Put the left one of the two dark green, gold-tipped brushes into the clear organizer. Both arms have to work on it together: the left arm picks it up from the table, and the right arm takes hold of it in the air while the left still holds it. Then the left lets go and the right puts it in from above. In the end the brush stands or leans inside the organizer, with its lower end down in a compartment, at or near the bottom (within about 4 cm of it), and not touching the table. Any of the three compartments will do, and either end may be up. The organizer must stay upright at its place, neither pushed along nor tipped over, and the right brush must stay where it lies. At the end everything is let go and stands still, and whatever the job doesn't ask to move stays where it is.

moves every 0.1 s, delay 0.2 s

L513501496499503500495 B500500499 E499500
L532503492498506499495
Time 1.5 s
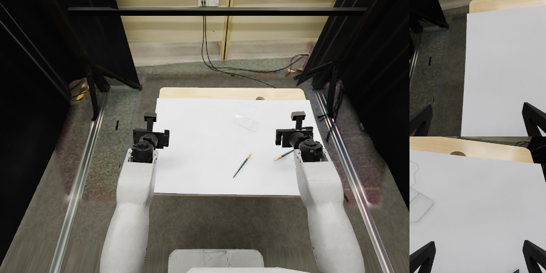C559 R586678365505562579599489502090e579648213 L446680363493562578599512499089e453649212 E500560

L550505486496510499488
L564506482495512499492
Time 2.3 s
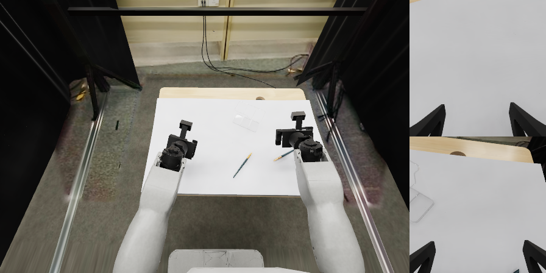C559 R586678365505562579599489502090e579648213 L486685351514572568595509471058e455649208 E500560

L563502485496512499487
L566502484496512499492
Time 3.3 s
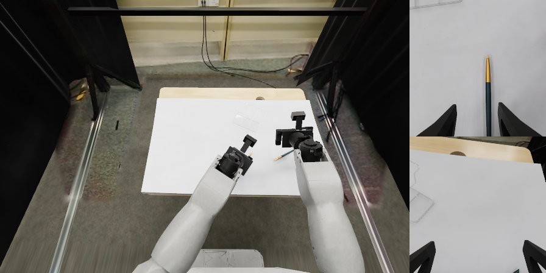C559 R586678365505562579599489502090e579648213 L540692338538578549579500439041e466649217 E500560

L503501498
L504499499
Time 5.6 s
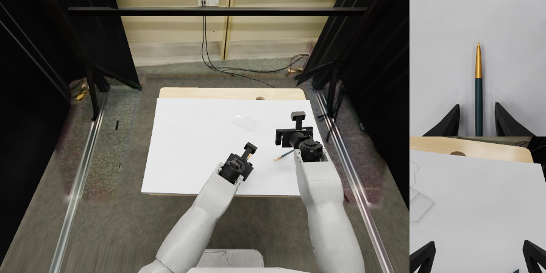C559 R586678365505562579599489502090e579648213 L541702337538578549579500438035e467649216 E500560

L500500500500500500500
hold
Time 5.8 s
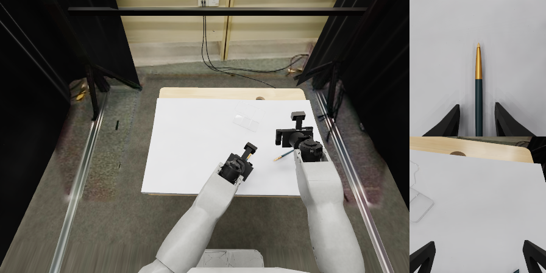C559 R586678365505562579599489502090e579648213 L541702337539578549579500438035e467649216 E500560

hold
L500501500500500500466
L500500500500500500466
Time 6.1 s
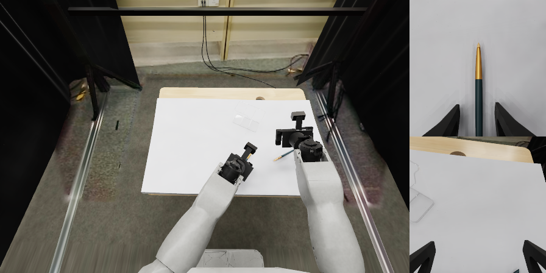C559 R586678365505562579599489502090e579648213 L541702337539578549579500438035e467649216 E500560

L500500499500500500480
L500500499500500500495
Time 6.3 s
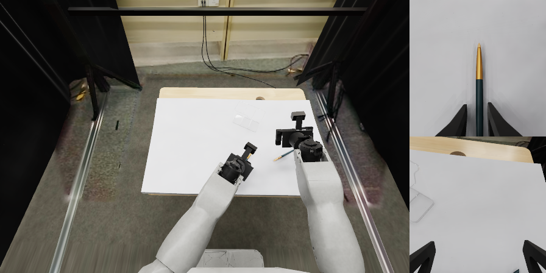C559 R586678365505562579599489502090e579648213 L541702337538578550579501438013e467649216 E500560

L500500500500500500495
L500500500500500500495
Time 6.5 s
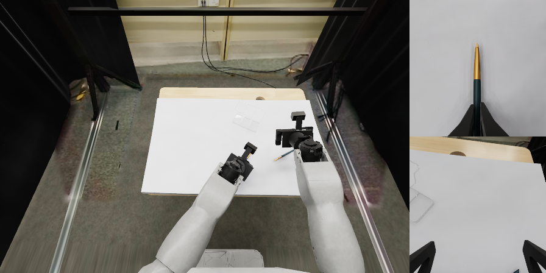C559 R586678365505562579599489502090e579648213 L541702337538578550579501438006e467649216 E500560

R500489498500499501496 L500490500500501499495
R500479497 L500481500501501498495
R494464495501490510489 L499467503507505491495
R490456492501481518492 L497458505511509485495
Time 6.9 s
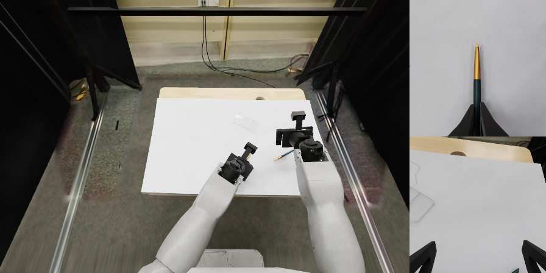C559 R585675364504562578599490502086e580648213 L541700337539577550578500438006e466649216 E500560

R491455490502478519488 L490459507513510484495
R490459491502480517493 L484462510513510485495
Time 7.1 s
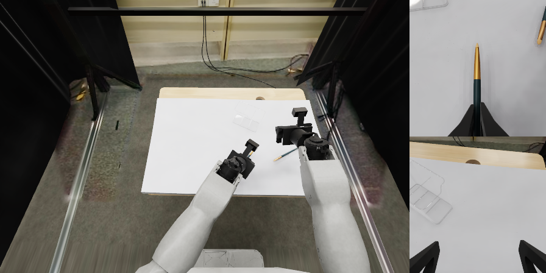C559 R579667363482560578598506518076e586648213 L544690337552568552573496432006e462649215 E500560

R471467490501478520488 L483462515514510484495
R461474490500477520492e531491509 L484461517514510483495
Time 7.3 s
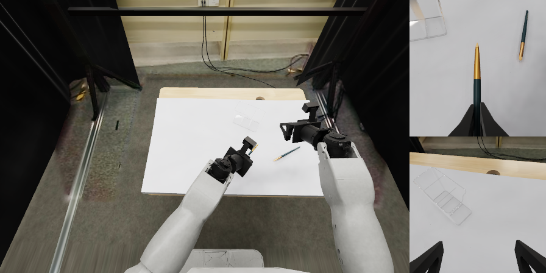C559 R580657361465556575594517531069e594646213 L541683339562557554568495427006e455649215 E500560

R459480493501478520488e527491514 L482463521513510483495
R460484494501478519493 L481464524513510483495
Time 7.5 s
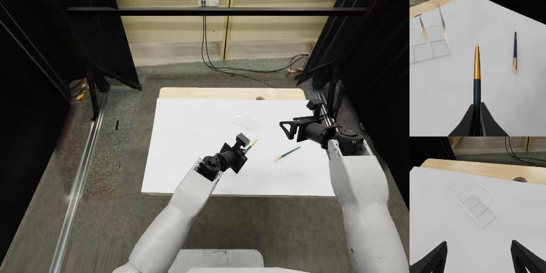C559 R572654358449551570586528542063e599645214 L539677341570547554563494423006e451648215 E500560

R461486495501479520488 L479466526514509484495
R458486495501478520492 L479468525513509484495
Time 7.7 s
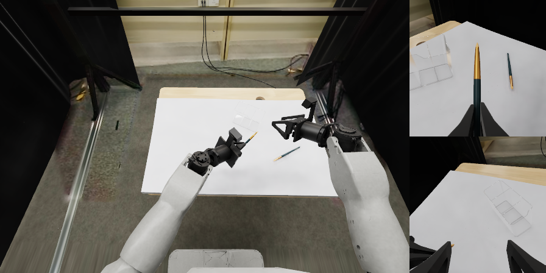C559 R561649356428539557569542558053e604643217 L536666346581528551554495416006e446647219 E500560

R465489497501483516492 L484475520510508487495
R476492499501488512500 L488480517508506490495
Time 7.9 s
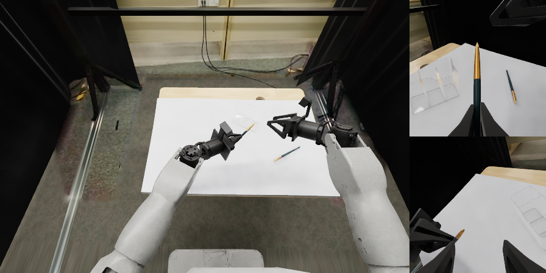C559 R552646354414527544551552569044e605642222 L532660350587513547548497412006e445647223 E500560

R490495502501494506500e506496511 L495489509504503495495
R497498501e507497505 L498496504
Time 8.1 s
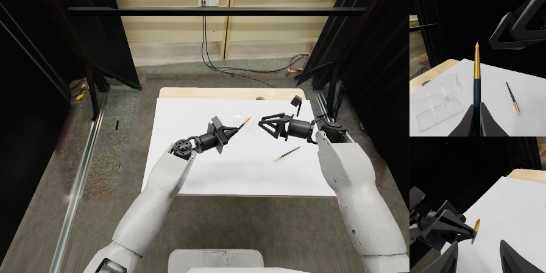C559 R547645353409520537542555572042e605642225 L529657353589506545545499411006e444646226 E500560

hold
R502499501
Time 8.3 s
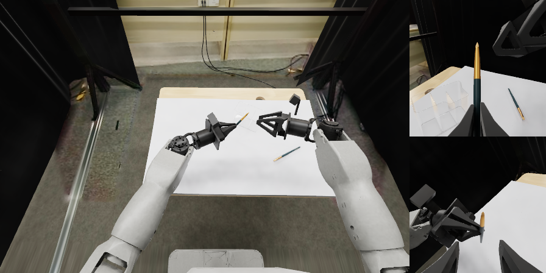C559 R544644353407517533537556574041e605642227 L528654355590502544544500410006e444646228 E500560

hold
hold
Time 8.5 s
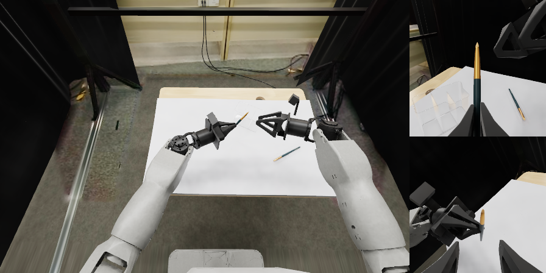C559 R545644353407517533537556574041e606641227 L528654355590502544544500410006e444646228 E500560

R491502506
R482503510
R484502510
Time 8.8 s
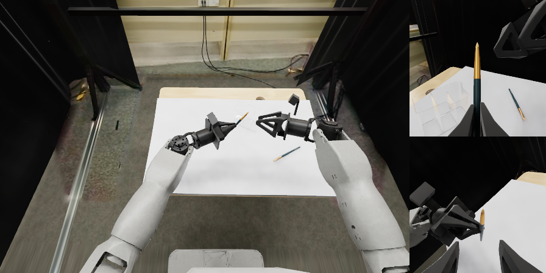C559 R545644353407517534537556574041e605641228 L528654355590502544544500410006e444646228 E500560

R482500506500500501485
R486501507500501500485
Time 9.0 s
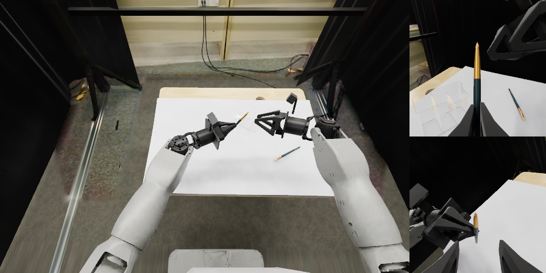C559 R543645355408518534538556574041e604642229 L528654355590502544544500410006e444646228 E500560

R487501506500500500493e498499507
R489501505e501498507
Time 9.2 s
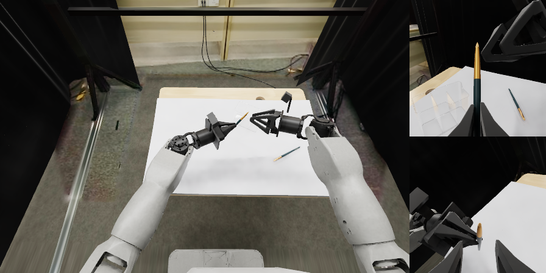C559 R539645357408517535538556574024e602642230 L528654355590502544544500410006e444646228 E500560

R491500505
R497500504
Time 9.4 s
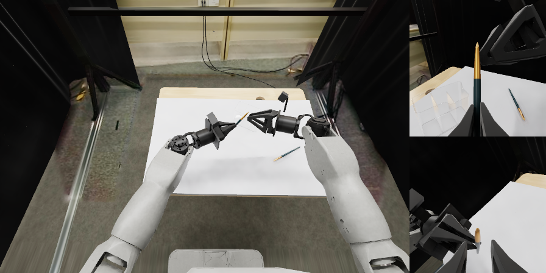C559 R536646357408517534537556574025e601642231 L528654355590502544544500410006e444646228 E500560

R496500504500501500495
R494501503500500500495
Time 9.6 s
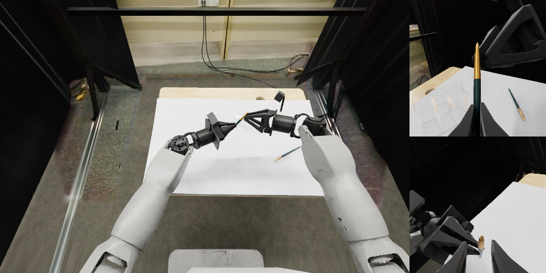C559 R535646358407517534537556574025e601642232 L528654355590502544544500410006e444646228 E500560

R493501503e501499504
R493500503
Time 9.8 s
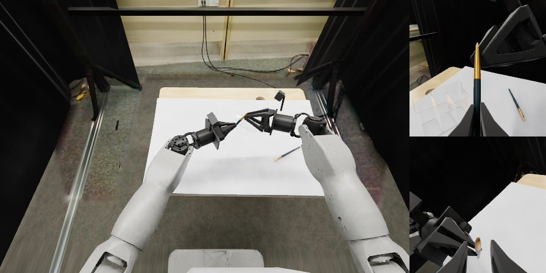C559 R535646359408517535538556573020e601642233 L528654355590502544544500410006e444646228 E500560

R495499502500500500481
R499500502500501500481
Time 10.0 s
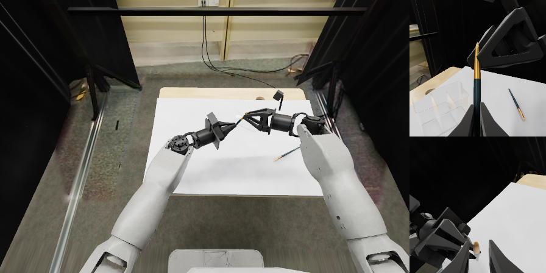C559 R533646359407517534537556574020e601642233 L528654355590502544544500410006e444646228 E500560

R499501501500500500493
Re504498501
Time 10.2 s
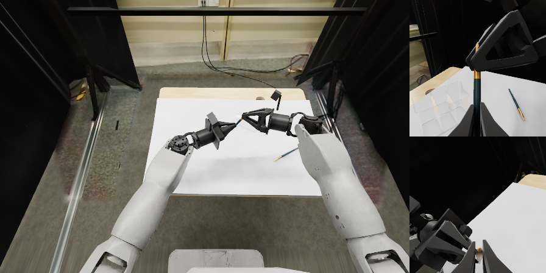C559 R532646359407517534537556574007e601642234 L528654355590502544544500410006e444646228 E500560

hold
hold
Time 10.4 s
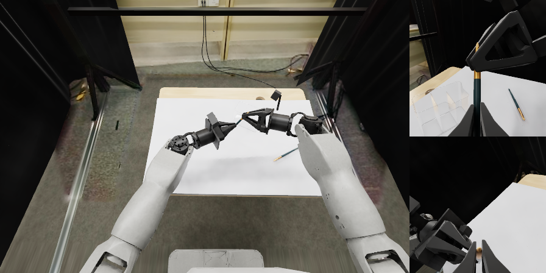C559 R532646359407517534537556574006e601642234 L528654355590502544544500410006e444646228 E500560

hold
hold
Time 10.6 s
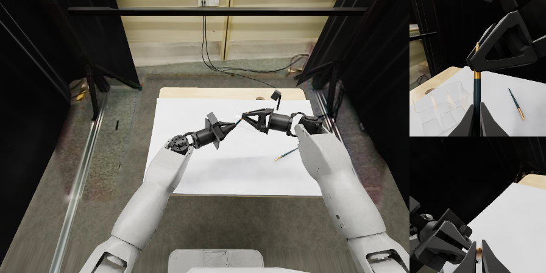C559 R532646359407517534537556574006e601642234 L528654355590502544544500410006e444646228 E500560

L500500500500500500521
L501500500500500500521
L500500499500500500517
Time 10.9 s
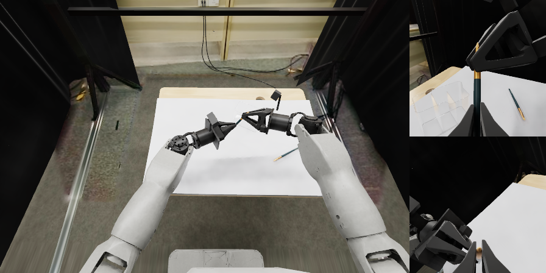C559 R532646359407517534537556574006e601642234 L528654355590502544544500410008e444646228 E500560

L500500500
R500500498
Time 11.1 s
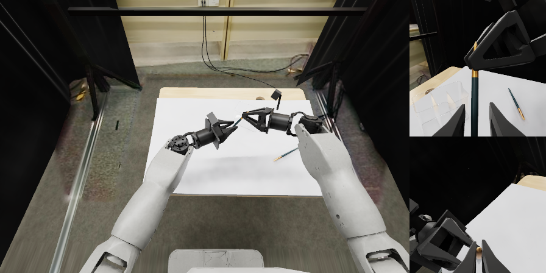C559 R533646360408517535538556574006e601642234 L528655355590502544544500410025e444646228 E500560

hold
hold
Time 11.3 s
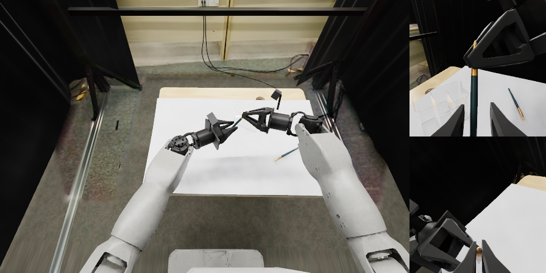C559 R533646360408517535538556574006e601642234 L528655355590502544544500410025e444646228 E500560

R504495502501500498496 L491499496501500500505
R509490506502500496496 L482498492500500500505
R515486514506500487495 L475498487500500500509
R519482522510500479496 L469498488500499501507
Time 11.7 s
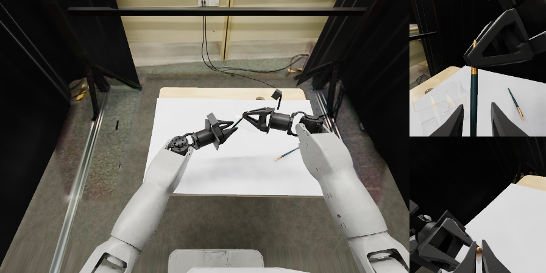C559 R534645360408518535539555574006e603641235 L527655353590502543543499410029e442646227 E500560

R520481529512500475495 L469498487500500501510
R521482532513500476496 L471498486500500500507
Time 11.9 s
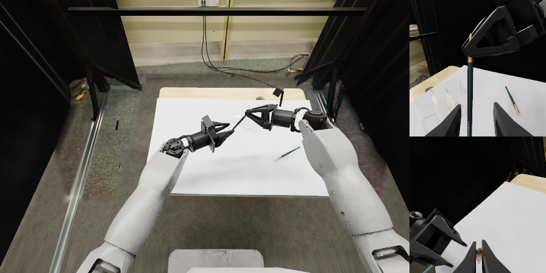C559 R537644364411529536546544577006e607638239 L521654351590502544544500410035e439645224 E500560

R519487533512500476496e528474533 L476499488500500500507
R518489532512500476496e526473532 L482499490
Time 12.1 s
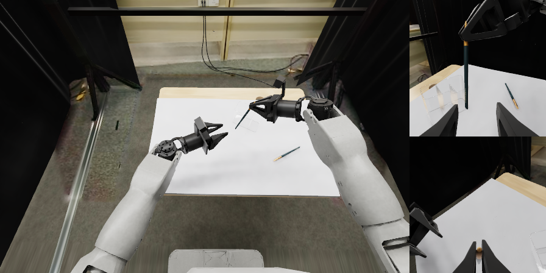C559 R541640370417541539552529580006e612634245 L515653348590502544544500410041e435645221 E500560

R516491527510500480495 L491499495
R515489523508500486495 L497499499
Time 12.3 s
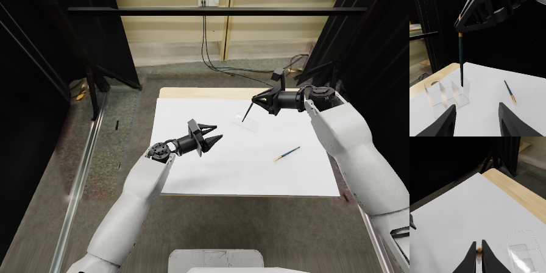C559 R543640375425551542555514583006e617630250 L511654346590503544544500410044e432644218 E500560

R508493512504500493496 L499499500
R502499504
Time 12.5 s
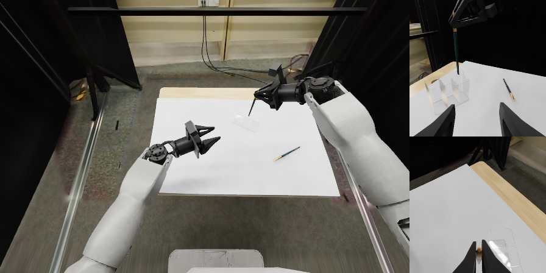C559 R546637381430555546556503583006e620626254 L511654346590503544544500410044e432644218 E500560

R500503500
R499503499 L499498501
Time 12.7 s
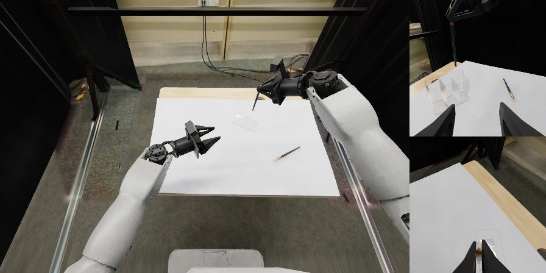C559 R547636382431556546556500583006e620625256 L511654346590503544544500410044e431644218 E500560

hold
hold
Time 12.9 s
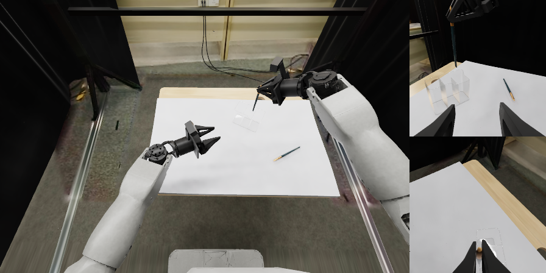C559 R547637381432557546556500583006e621625256 L511654346590503543543500410044e431644218 E500560

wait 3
R499502511
R498505522
R498510527
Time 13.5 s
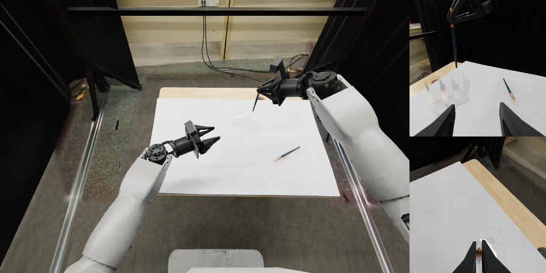C559 R547638382432557546556501583006e620625257 L510653346590503543544500410044e431644218 E500560

R497508525
R498525513
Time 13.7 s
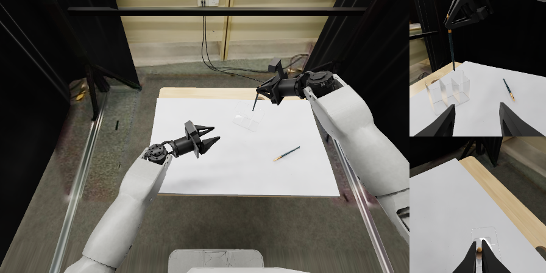C559 R547641386433558546557500582006e618624259 L510653346590503544544500410044e431644218 E500560

R498541504
R499552498
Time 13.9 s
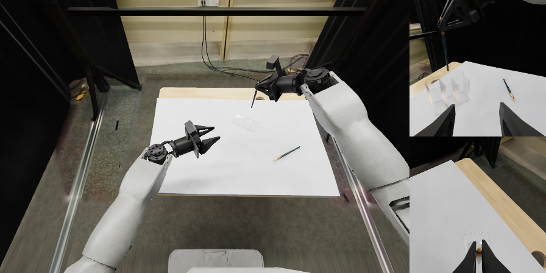C559 R547643392432556547557499582006e616624262 L510653346590503544544500410044e431644218 E500560

R498557496
R498546498
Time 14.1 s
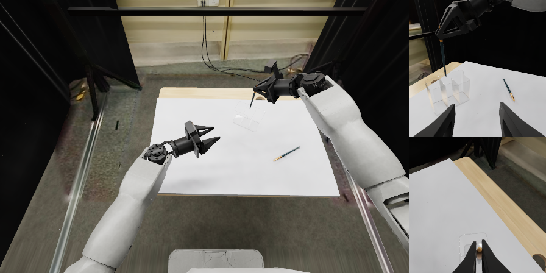C559 R547650392432556547556499583006e614625262 L510653346590503543544500410044e431644218 E500560

R499536500
R500522501
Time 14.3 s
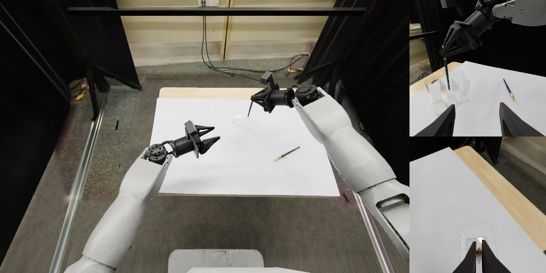C559 R547662390432557546556500583006e612627260 L510653346590503543544500410044e431644218 E500560

R499513501
R499507501
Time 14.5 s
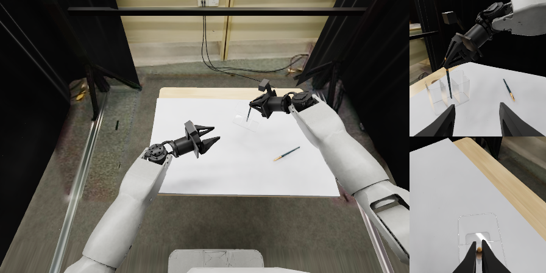C559 R547670390432557546556501583006e610628260 L510653346590503543544500410044e431644218 E500560

R498505501
R499503501
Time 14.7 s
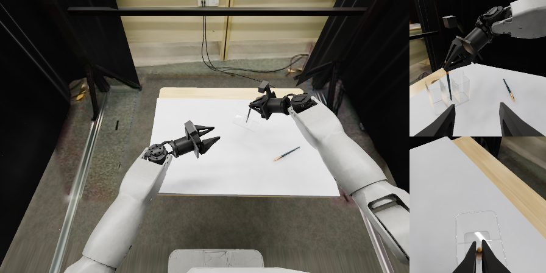C559 R546671390432557546556501583006e609629260 L510653346590503543544500410044e431644218 E500560

hold
hold
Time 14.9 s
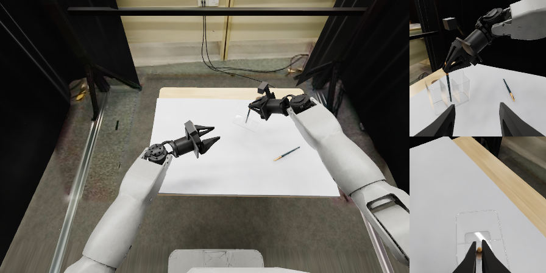C559 R546672390432557546556501583006e609629260 L510653346590503543544500410044e431644218 E500560

R499498501
hold
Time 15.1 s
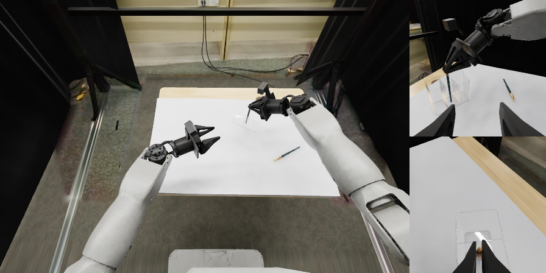C559 R546672390432557546556501583006e609629260 L510653346590503543544500410044e431644218 E500560

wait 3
R500500500500500500520
R500500500500500500520
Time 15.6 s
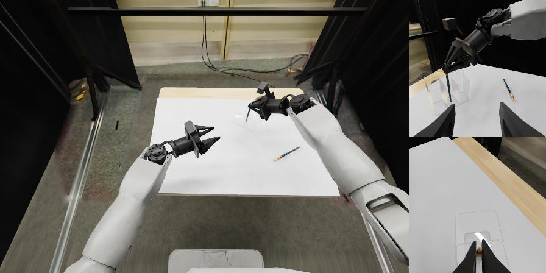C559 R546671390432557546556501583006e609629260 L510653346590503543544500410044e431644218 E500560

R500500500500500500516
hold
